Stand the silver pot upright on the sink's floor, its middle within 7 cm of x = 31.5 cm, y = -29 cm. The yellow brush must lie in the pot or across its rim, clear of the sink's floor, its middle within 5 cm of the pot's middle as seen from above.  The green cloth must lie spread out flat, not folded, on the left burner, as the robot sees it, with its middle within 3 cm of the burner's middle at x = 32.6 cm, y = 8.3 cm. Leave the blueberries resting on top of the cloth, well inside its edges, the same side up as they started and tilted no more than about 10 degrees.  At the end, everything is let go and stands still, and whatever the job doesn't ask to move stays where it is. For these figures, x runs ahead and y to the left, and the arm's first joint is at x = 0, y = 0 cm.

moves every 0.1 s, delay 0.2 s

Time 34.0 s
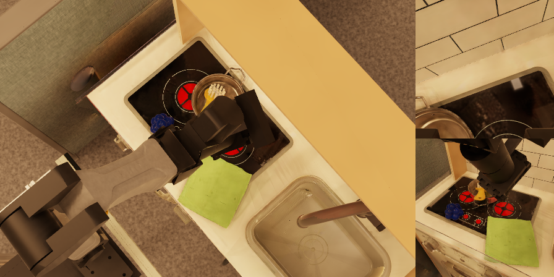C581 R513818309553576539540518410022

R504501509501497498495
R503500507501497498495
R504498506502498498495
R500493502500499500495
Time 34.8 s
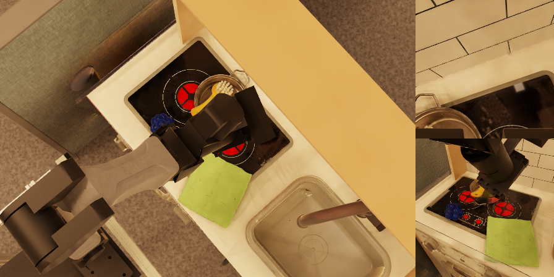C581 R513819310552575540542518411004

R498456499503500497508
R498470499
R496484497
R496491497
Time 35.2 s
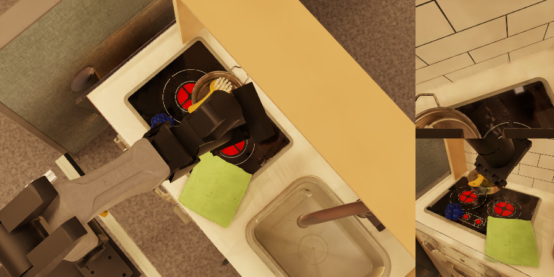C581 R512809310554574541542519411004

R497491498
R498490499
R499489499
R500489500
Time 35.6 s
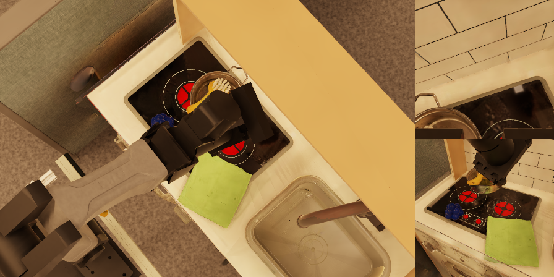C581 R511809309553575541542518411004

R501490501
R501494501
hold
hold
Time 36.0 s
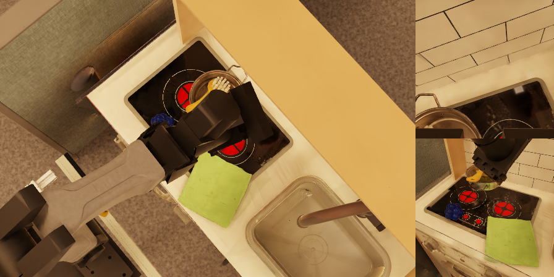C581 R511806309553574541542519411004

hold
hold
hold
R499501495500496500500
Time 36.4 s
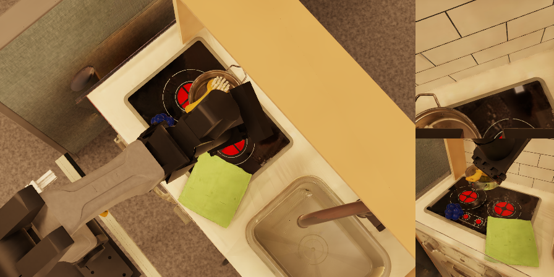C581 R511806309553574541543519411004

R497502490500492501500
R497504472499488501500
R496506456499485501500
R495511441498483501500
R492517434498480502500
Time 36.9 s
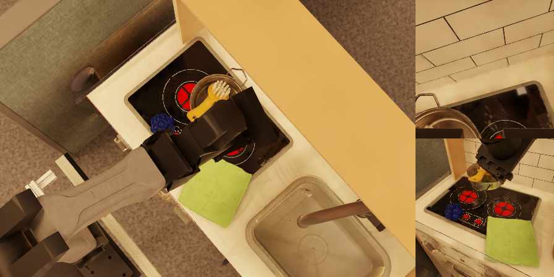C581 R513804305551573545547520414004

R493522434498478503500
R494523437499476503500
R500526443500475503500
R508525447501475503500
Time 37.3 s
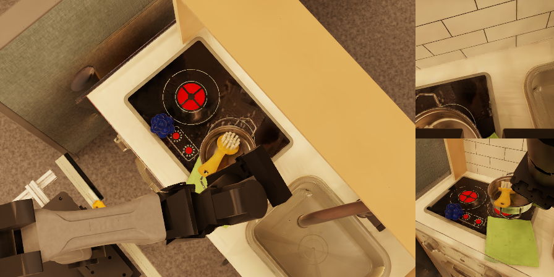C581 R517804281549572549554519418004

R523519455501477501500
R531516461502479500500
R537514470502481500500
R538514475502484502500
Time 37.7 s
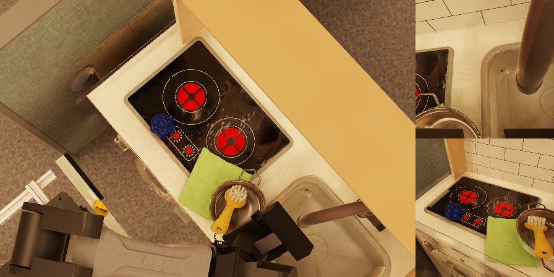C581 R525810261538574555565521427004

R537514480502487503500
R537514482502488505500
R537515484502490505500
R537516484502491505500
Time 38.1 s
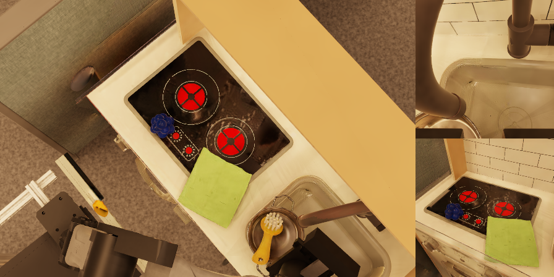C581 R542812251532573560576518437004

R530522493502494504500
R525527502501497503500
R509534517502498504500
R501539526502499504500
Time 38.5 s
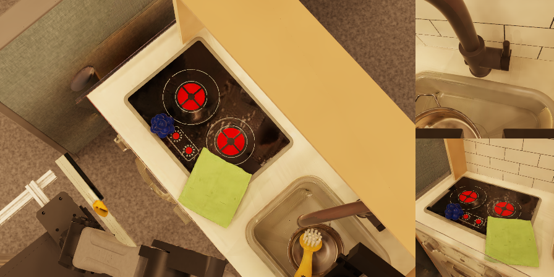C581 R559813246530573562581515443004

R499544526501499503500
R496550520501499503500
R496550509501501503500
R496551502501501503500
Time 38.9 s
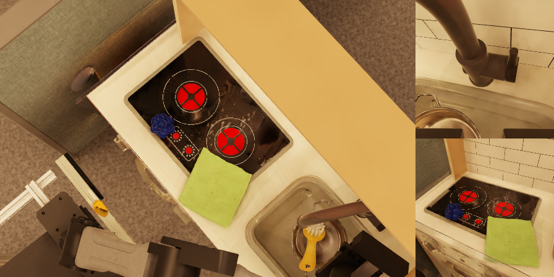C581 R561819252528573563582516446004

R494545501501501504500
R492539502501501505500
R491533502501501505500
R490530502501501505500
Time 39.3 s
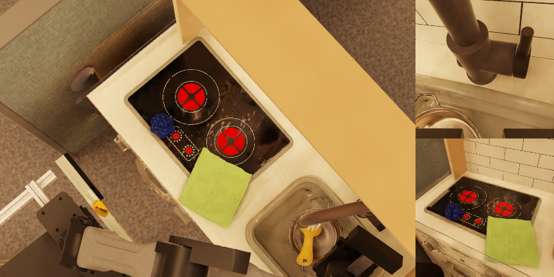C581 R561827254527573563582517446004

R490528502501501505525
R489527502501501505525
R489526502501501505515
R489526502501501505500
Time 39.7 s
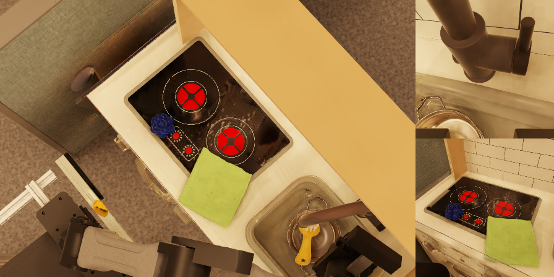C581 R561829254527573563583516446022

R489526502501501505500
R489525502501501505500
R490522502501501505500
R494514501500501504500
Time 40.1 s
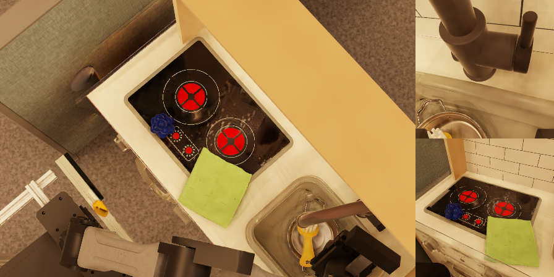C581 R560831254527573563582517446028

R499504500
R502499499
R502498498
R501498498
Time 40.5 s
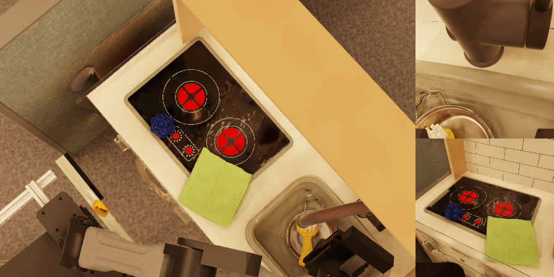C581 R558836255524573564581522445028

R501498499
R501498499
R501499499
R501499498
R501498499
R501498499
R501498499
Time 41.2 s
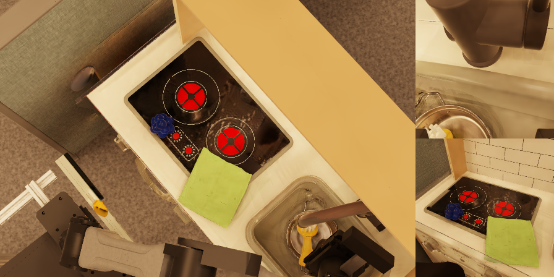C581 R558836254524573564581521445028

R501498499
R501498500
R500493500501500501500
R498488500501500502500
R500480498
R501473498501499503500
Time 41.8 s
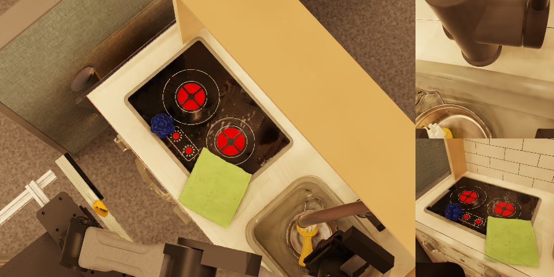C581 R558836254524574563581521445028

R500460495
R498450492500498501500
R485445486499495500507
R476440480497493498507
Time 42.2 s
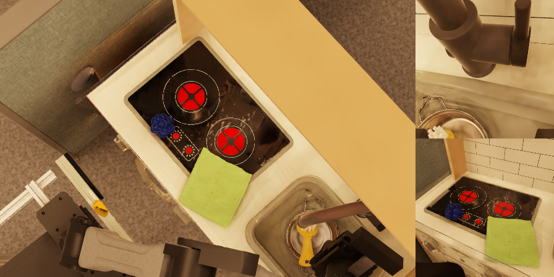C581 R560830254523574564580523445028

R467444478494491494515
R461451478493490492511
R447462496492489493516
R435473512493490496508
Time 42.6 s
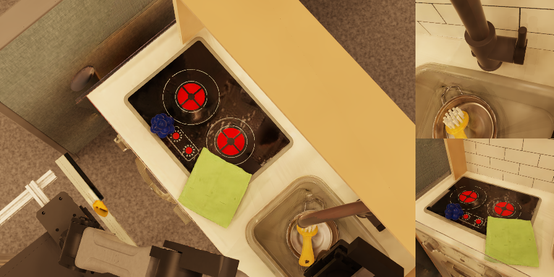C581 R555815247522575562583519448043

R428481530494491498513
R432482539495492497506
R438485546495493495508
R443488547495494493500
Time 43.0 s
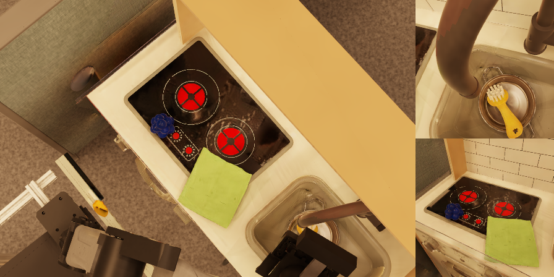C581 R534807250519578559587514453060

R445493547495497494505
R446497546496499495500
R448500547496501496500
R448502547497503497500
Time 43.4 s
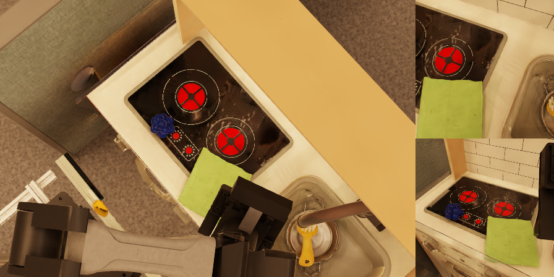C581 R512803267517580557592509461066

R449504547498504497500
R450504547498505497500
R455505542499505498500
R460505538499505498500
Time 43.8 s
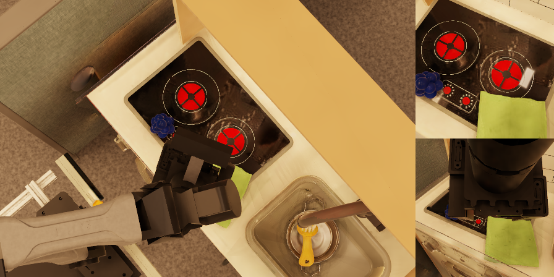C581 R492803284516582555594503467067

R472506525500505499500
R479506517500503500500
R491505506500504500500
R498504502500504500500
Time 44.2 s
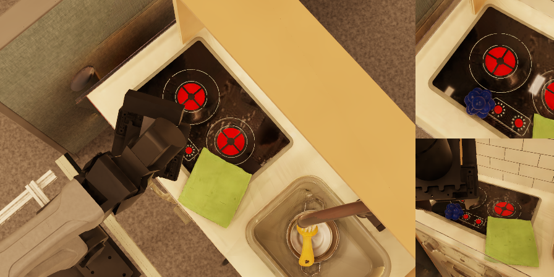C581 R477804296514583554596501473067

R500504500
R499504499
R499504500
R498504500
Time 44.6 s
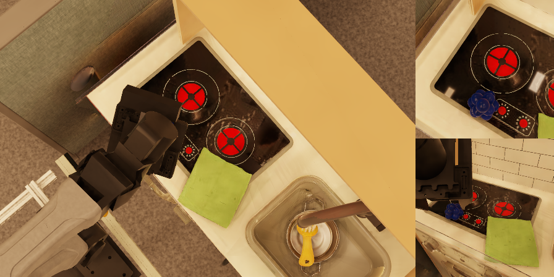C581 R476804297516583553595501469067

R499503500
hold
hold
hold
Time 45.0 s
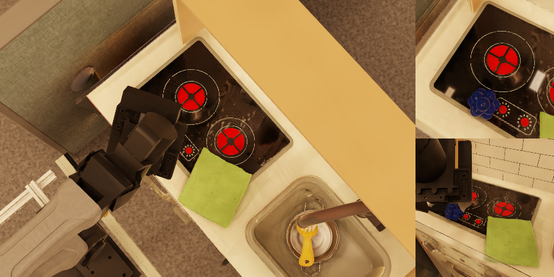C581 R476805297516583553595501469067

hold
hold
hold
R504500507501501498500
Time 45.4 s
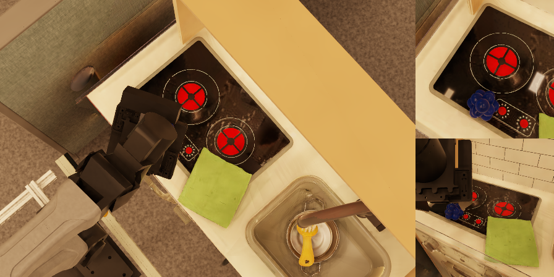C581 R476805297517583554595501469067

R509500515503502497500
R512505527503502498500
R514510536502502499500
R513515536
R513514534502501498500
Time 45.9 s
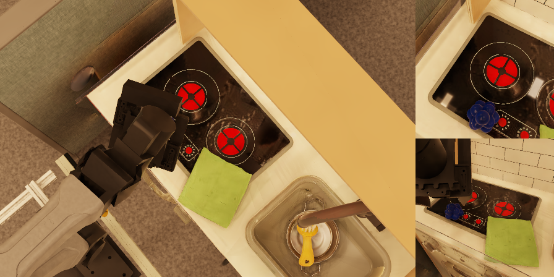C581 R477806302518582555595500469067

R513513525503502498500
R510515517503501498500
R506515509
R502516504500501500500
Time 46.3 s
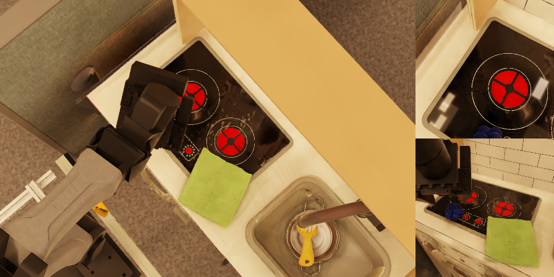C581 R479812310517582554595500470067

R501514502
R501512502
R500511500499500501500
R499511498498500502500
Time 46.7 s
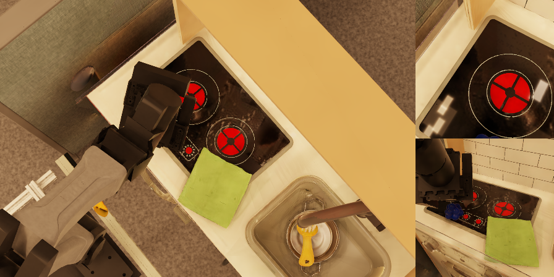C581 R479816311518582555595500469067

R499508499498500502495
R499506499498500501495
R500505499498500501495
R499505499499500501495
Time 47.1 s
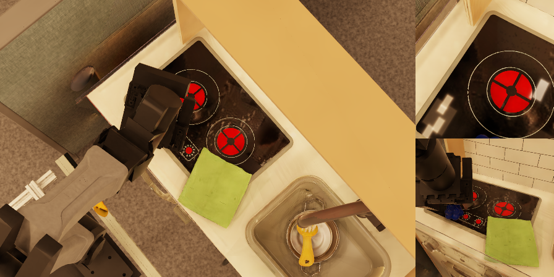C581 R479818311517582555595500469062

R499505499498500501495
R499505498498500502495
R499504499499500501495
R500501500499500501495
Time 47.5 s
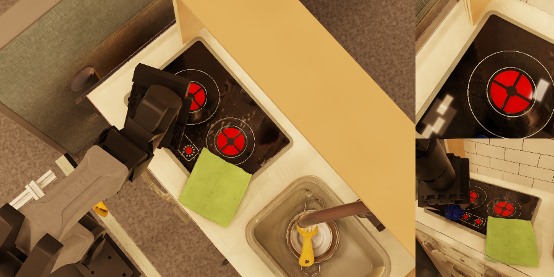C581 R479819311517582554595500469053

R500500500500500500495
R500500500500500500495
R500499500500500500495
R500500500500500500495
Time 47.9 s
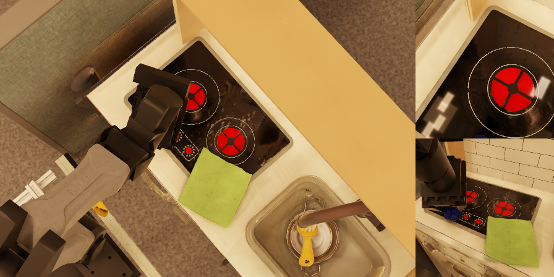C581 R479820310517583554595501469040

R500499500500500500495
R500500500500500500495
R500500500500500500495
R500500500500500500495
